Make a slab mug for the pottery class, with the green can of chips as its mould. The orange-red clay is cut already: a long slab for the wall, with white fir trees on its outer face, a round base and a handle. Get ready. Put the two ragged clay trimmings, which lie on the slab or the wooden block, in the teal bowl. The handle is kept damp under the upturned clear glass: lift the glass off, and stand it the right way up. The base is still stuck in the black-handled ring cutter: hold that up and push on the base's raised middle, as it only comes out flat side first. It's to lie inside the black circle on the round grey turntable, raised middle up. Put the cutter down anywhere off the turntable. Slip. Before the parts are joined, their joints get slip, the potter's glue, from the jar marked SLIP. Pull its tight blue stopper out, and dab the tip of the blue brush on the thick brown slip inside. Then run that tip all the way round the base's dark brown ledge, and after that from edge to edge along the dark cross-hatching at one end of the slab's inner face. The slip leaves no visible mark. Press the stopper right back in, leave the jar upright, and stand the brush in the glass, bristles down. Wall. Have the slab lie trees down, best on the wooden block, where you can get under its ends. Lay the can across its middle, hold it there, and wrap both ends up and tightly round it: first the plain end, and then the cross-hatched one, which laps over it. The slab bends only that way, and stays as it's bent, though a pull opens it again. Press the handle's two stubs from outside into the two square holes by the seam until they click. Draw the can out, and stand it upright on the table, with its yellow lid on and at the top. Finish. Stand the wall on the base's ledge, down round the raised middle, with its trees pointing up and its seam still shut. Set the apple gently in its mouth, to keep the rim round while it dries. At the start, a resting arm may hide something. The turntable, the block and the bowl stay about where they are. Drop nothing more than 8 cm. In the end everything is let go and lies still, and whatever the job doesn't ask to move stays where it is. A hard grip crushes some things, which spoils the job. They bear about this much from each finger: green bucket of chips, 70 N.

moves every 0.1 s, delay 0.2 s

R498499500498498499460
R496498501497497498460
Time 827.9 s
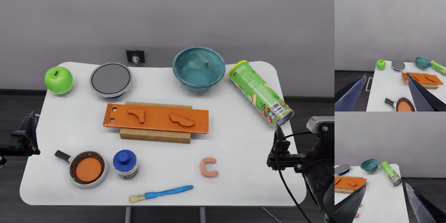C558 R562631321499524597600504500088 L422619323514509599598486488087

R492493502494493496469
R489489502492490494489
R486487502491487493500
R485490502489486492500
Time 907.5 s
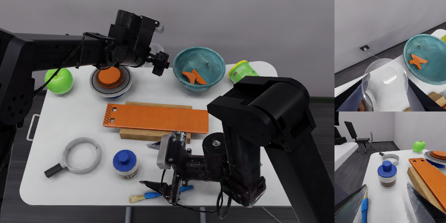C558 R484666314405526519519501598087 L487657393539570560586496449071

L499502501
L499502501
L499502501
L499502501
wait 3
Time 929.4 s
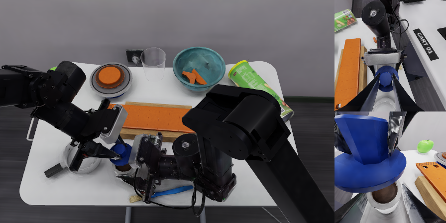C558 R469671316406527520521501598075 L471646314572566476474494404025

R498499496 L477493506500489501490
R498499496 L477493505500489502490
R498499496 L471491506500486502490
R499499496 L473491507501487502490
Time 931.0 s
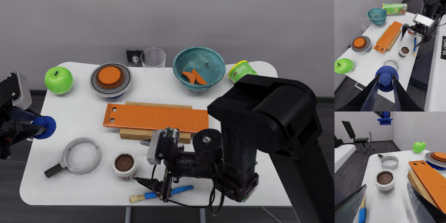C558 R480664315406529519520501598087 L431631323567568529542497409025

R515505490500492489500 L486493504500493500490
R517507489500490484500 L489494502500494500490
R520508487500488481500 L491495503501495500490
R522512485499487480500 L496497502
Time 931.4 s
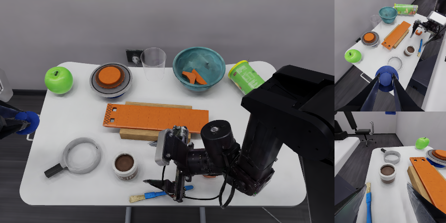C558 R487663313409540513514498599087 L423628325563568537554496416025

R523512484498487480500 L499498502
R523510485498487480500 L499499502
R522509487499488480460 L499499502
R521509488499490482460 L499499502
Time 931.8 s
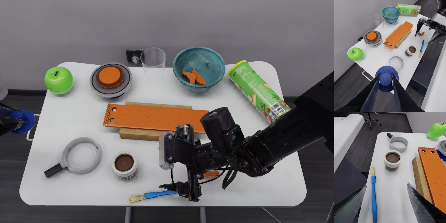C558 R495665310421561502500496600087 L422627325562568539556497417025

R517507489499492487460 L499499502
R513505491499493489477 L499499502
R510503493499494491489 L500499502
R509502494499494492500 L500499501
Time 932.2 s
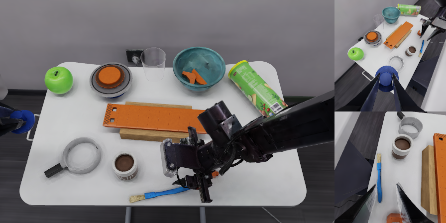C558 R502667307435576495488497599038 L422627325562568539556497417025

R509502493499495493500
R506501494499496495500
R506501494499496495500
R506501495500495494500
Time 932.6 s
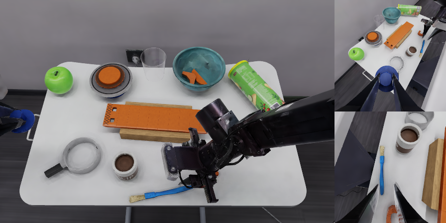C558 R505668307443582491483499599032 L422627325561568540557497418025

R504501495499496496500
R502500496499497498500
R500499497
R500499497
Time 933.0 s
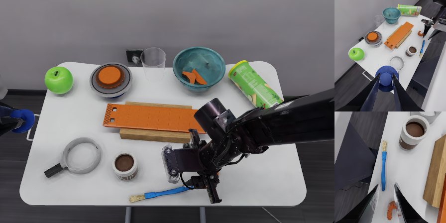C558 R507668306448585490480499598032 L422627325562568540557497418025

R499499497
R499499497
R499499497
R500499497
R500499497
R499500497
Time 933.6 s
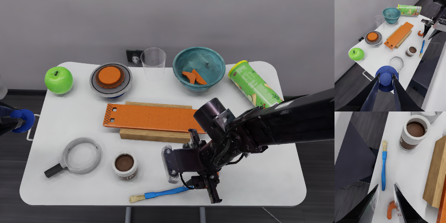C558 R507668306449585490479499598032 L422627325562568540557497418025

R499499498
R499499498
R499499498
hold
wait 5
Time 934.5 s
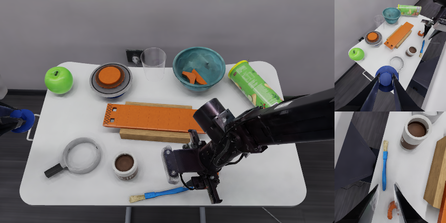C558 R507668305449585489479500598032 L422627325562568540557497418025

R496505497500501501500
R493511494500502501500
R491516493500503500500
R492516495500504500500
R493514498500504500500
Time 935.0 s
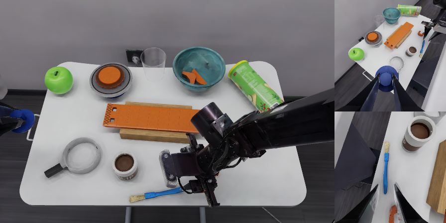C558 R506670303448585489478500598032 L422627325562568540557497418025

R495512499501504499500
R498508500501503499500
R498507500
R498508501
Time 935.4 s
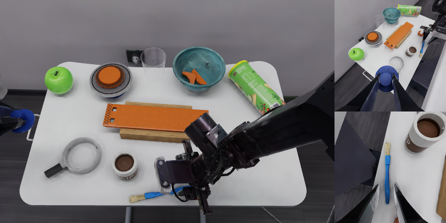C558 R503675301447584490481500598032 L422627325562568540557497418025

R498510500
R499508501
R498507501
R498507501
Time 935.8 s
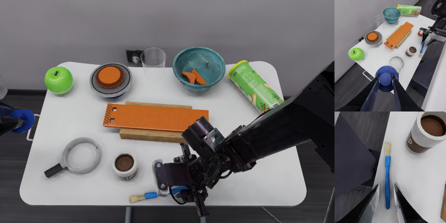C558 R502677301447584490482500598032 L422627325562568540557497418025

R499506502500501499468
R500504503501501499468
R501503502501501499481
R502503501500501499489
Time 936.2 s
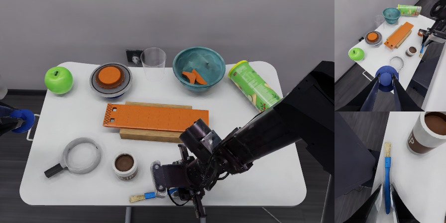C558 R501678301447584490482500598015 L422627325562568540557497418025

R502503501500501499489
R502502501500501499489
R502502501
R502503501
R502503501
R502502501
R502502500
R502503500
R502503501
R502502501
R502502500
R502503500
R502503501
R502502501
R502502500
R502502501
R502503500
R502502500
R502502500
R502503500
R502503501
R502502501
R502502500
R502503500
R502502501
R502502501
R502503500
R502503500
R502502501
R502502501
R502503500
R502494500
R502486500
R502467501
R502454501
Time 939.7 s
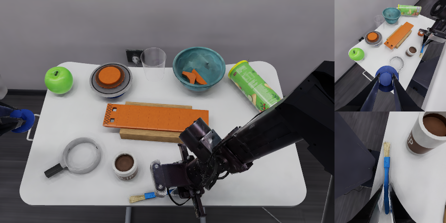C558 R501677301447584490482500598012 L422627325562568540557497418025

R502449500501500499490
R503451498501499498490
R502465499505495497490
R500477501509492497490
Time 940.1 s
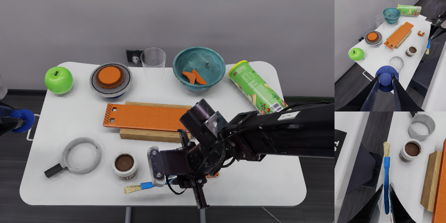C558 R500659302446584492481498598012 L422627325562568540557497418025

R498490503513489497490
R495494505515487498490
R494496507517485498490
R493495508518485499490
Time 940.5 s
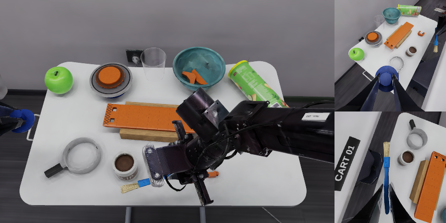C558 R499650302448585495470488595012 L422627325562568540557497418025

R492494510519485499490
R491494510519485499490
R491494510519486499490
R491494510518486499490
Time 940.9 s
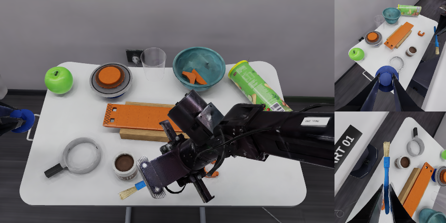C558 R497649303450586502452470583012 L422627325562568540557497418025

R491493510518486499490
R490493510519486498490
R490493509519486498490
R490492510520486498490
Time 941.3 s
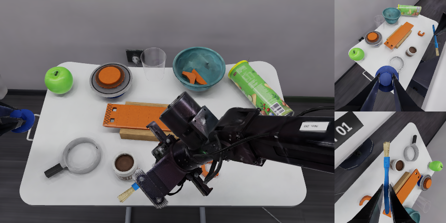C558 R494647306450586510437456565012 L422627325562568540557497418025

R491492511520486498490
R490491511520486498490
R490492510519487498490
R490492510519487497490
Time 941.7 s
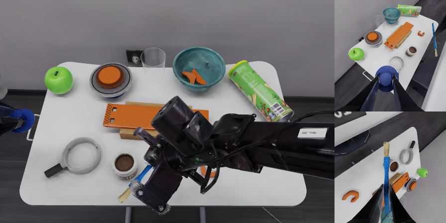C558 R490645308449584518426446541012 L422627325562568540557497418025

R490492510520488497490
R490492510520488496490
R490492510520488496490
R491493511520488495490
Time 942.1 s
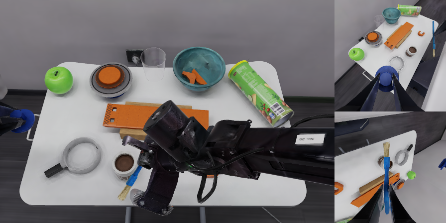C558 R486642310447581527419443514012 L422627325562568540557497418025

R490492511520489495490
R490492511521489495490
R490492511521489495490
R490492511521490495490
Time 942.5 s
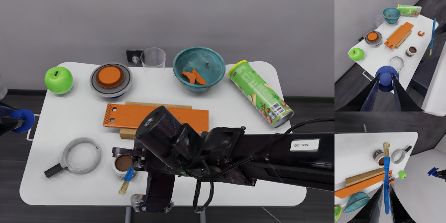C558 R483640312446577535416447488012 L422627325562568540557497418025

R491493510521491494490
R491492510521491493490
R490491511521492493490
R490491511521492493490
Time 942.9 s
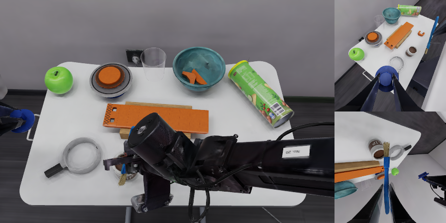C558 R479637314445571544417458464012 L422627325562568540557497418025

R489490512521492493490
R489489512522493492490
R490489512521494492490
R490488511521495493490
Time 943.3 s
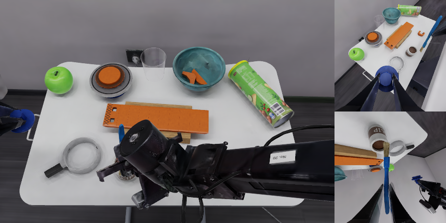C558 R475635316445564553420476446012 L422627325562568540557497418025

R493489510517497495490
R495491509513499496490
R498494507507501498490
R500496506504502499490
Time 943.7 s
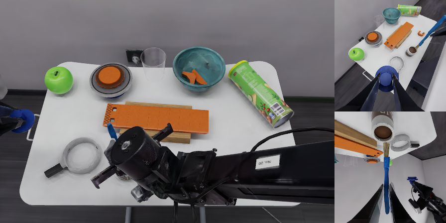C558 R471632318445557560424494436012 L422627325562568540557497418025

R500496505503502501490
R501497505503502500490
R501497505502502501490
R502498505502502500490
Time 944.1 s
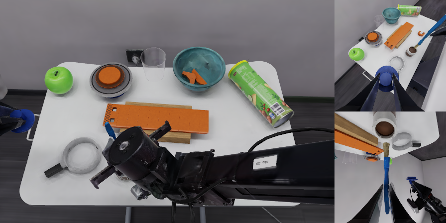C558 R471631318445556562424498434012 L422627325562568540557497418025

R501498504502502501490
R501498504502503501490
R501498504502503501490
R501498505502503500490
R502498505502502500490
R502498505502502500490
R502497505502503501490
R501497504502503501490
R501497504502503501490
R502497505502502501490
R502497505502503501490
R502497505502503501490
R501497504502502501490
R501497504502502501490
R501497504502503501490
R501497504502503501490
R501497504502503501490
R502497505
R502497505
R501498504
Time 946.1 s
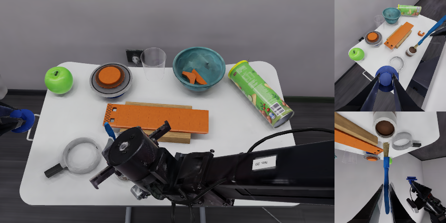C558 R471631318445556562424498435012 L422627325562568540557497418025

R501498503
R501498503
R503503501
R505507498
R506511497
R504510498
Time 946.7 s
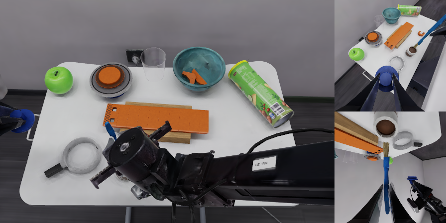C558 R471632318445555563424499435012 L422627325562568540557497418025

R503509500
R503507501
R502503502
R502503502
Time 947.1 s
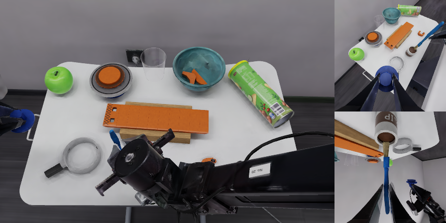C558 R472636316445555563424499435012 L422627325562568540557497418025

R501505502
R501507502
R501506503
R501502503
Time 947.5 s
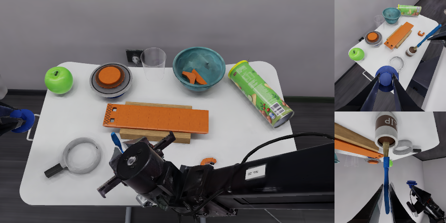C558 R473638316445555563424499435012 L422627325562568540557497418025

R501500503
R502499503
R502499503
R502499503
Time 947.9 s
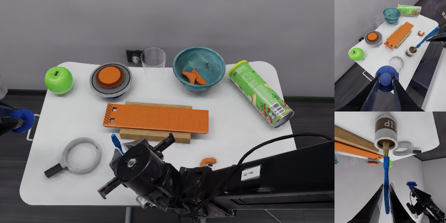C558 R473640316445555563424499435012 L422627325562568540557497418025

R502499503
R502499503
R502499503
R501499503
R501499503
R501499502
R501500502
R501500502
R501500502
R501500502
R501500502
R501500502
hold
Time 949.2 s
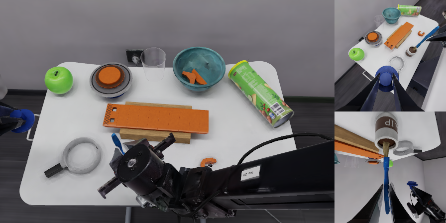C558 R473639316445555564424499436012 L422627325562568540557497418025

hold
hold
hold
hold
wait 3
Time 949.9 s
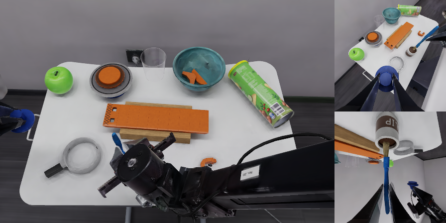C558 R473639317446554564423499436012 L422627325562568540557497418025

R500501500
R500502500
R500504500
R500505500
R500506500
R500506500
R500506500
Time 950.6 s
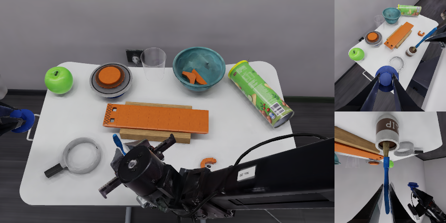C558 R473641317446554564423499436012 L422627325562568540557497418025

R500506500
R500509499
R500500500500500500490
R500500500500500500490
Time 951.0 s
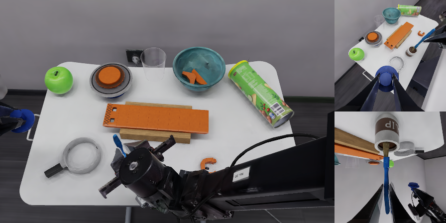C558 R473642317446553565422498437012 L422627325562568540557497418025

hold
hold
R500493500
R500485499
R499470504
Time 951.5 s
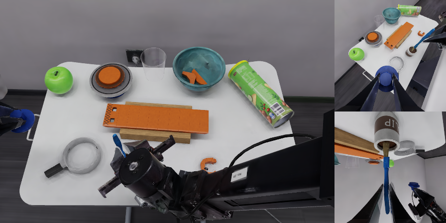C558 R473642318446552566422498437012 L422627325562568540557497418025

R498460508
R497468520500502500490
R495483529500502499490
R496494526
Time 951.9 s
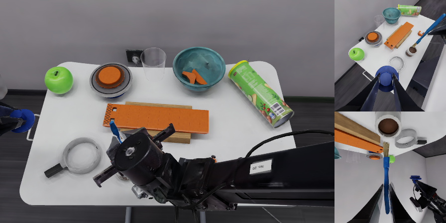C558 R472631320446551567421497439012 L422627325562568540557497418025

R495499527500501499490
R492500530500501499490
R491500536500502500490
R493499523
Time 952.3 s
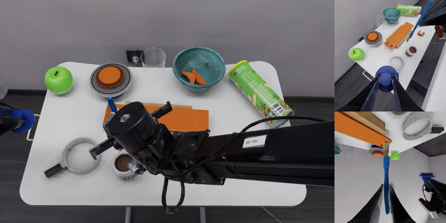C558 R471628332450552569418498442012 L422627325562568540557497418025

R493499522500500500490
R491499528501500500490
R492499537501501500490
R495500524
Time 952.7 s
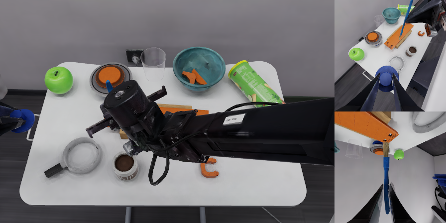C558 R468629343452551571416498445012 L422627325562568540557497418025

R493499522500500500490
R490499528500501500490
R492500537501502501490
R496500524
